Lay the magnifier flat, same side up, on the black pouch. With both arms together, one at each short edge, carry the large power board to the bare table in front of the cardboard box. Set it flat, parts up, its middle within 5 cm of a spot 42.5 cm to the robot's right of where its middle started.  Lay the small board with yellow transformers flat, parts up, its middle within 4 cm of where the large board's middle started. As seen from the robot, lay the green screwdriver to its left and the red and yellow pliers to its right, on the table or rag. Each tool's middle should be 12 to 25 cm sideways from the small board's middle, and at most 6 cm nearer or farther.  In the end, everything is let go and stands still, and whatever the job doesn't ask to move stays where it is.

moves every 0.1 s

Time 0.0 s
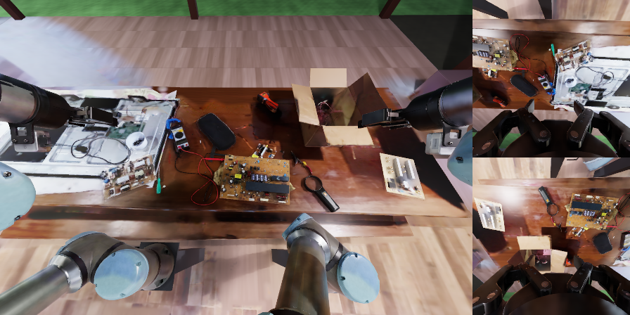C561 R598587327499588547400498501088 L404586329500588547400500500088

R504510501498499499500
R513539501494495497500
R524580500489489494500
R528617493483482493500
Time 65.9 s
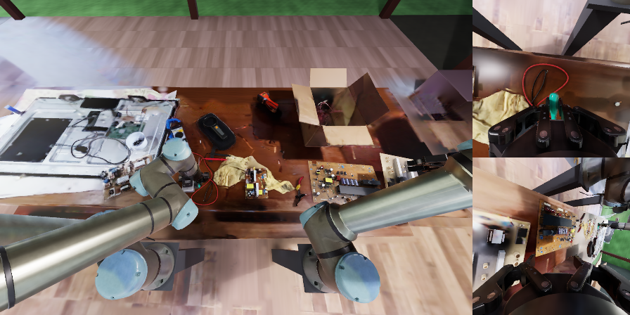C561 R685659328430570517429430497087 L459680316500600500400500492021

L592509474500508500490
L578509470500507500490
L560507473500506500490
L537505481500504500490
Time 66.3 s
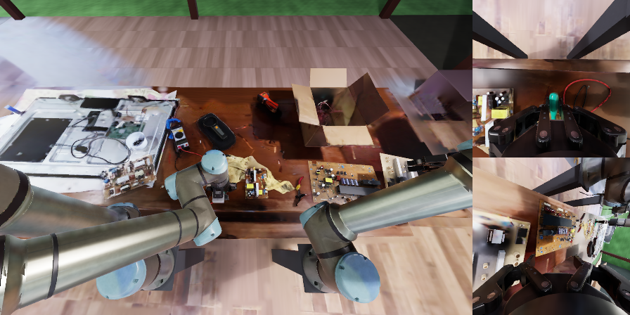C561 R685659328430570517429430497087 L485683306500600500400500500021

L517502491
L505501498
hold
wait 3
L500505500
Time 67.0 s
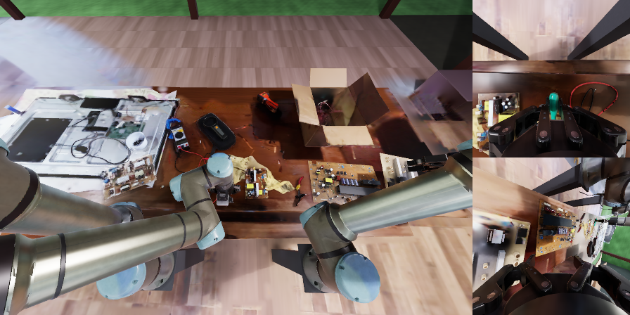C561 R685659328430570517429430497087 L488684305500600500400500501021

L500510500
L499512500
L499510500
L499505500
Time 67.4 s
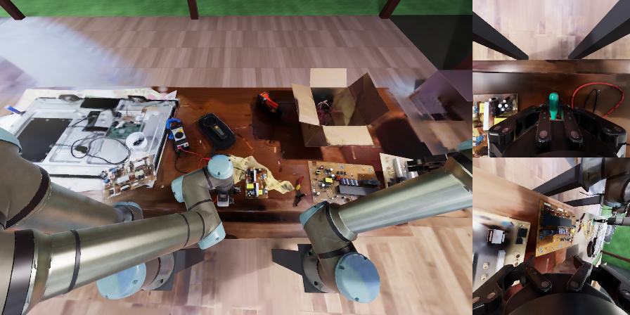C561 R685659328430570517429430497087 L489687305500600500400500501021

L499503500
L499501500500500500522
L499501500500500500522
L498501499500500500522
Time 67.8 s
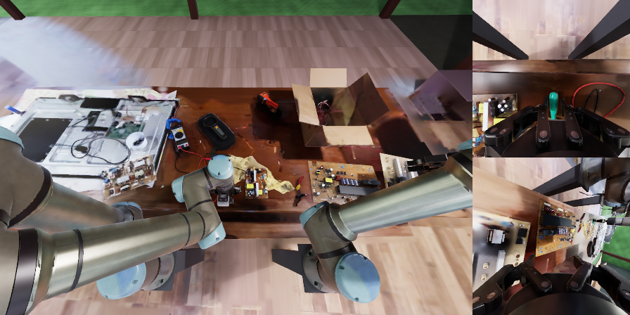C561 R685659328430570517429430497087 L489687305500600500400500501036

L498501499500500500512
L499494500
L500486500
L500472500500500500540
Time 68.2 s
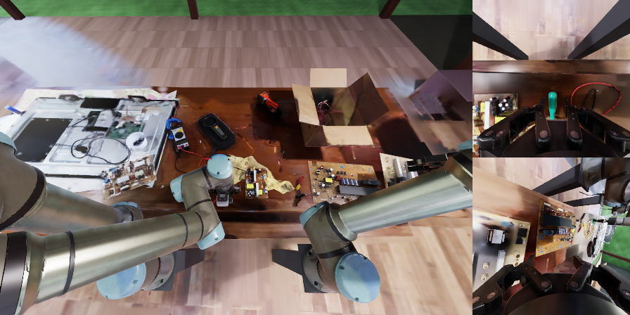C561 R685659328430570517429430497087 L488685305500600500400500501043

L500463500500500500540
L502454501500500500540
L501451500500500500530
L501454500500500500517
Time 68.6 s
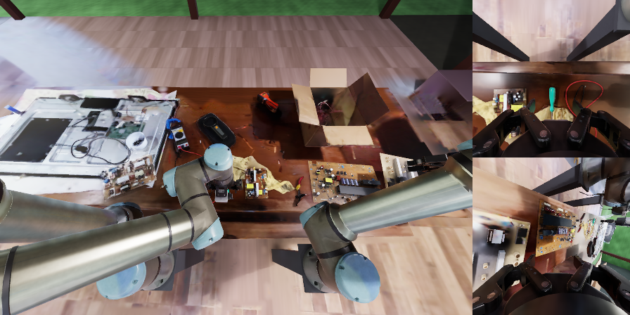C561 R685659328430570517429430497087 L488669305500600499400500501085

L500459500
L501477500
L500489500
hold
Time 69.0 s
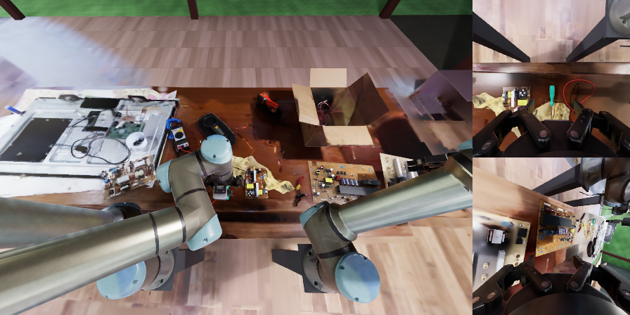C561 R685659328430570517429430497087 L488661305500600499400500501087

hold
hold
hold
hold
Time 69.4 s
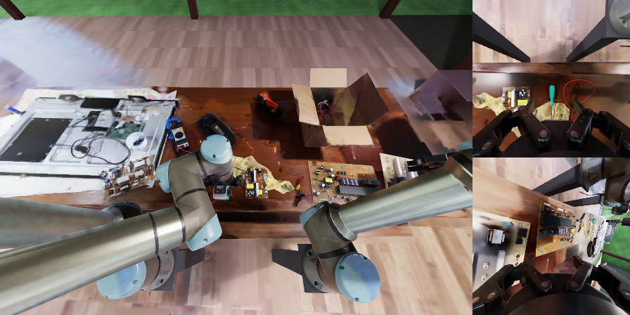C561 R685659328430570517429430497087 L488661305500600499400500501087

hold
hold
hold
hold
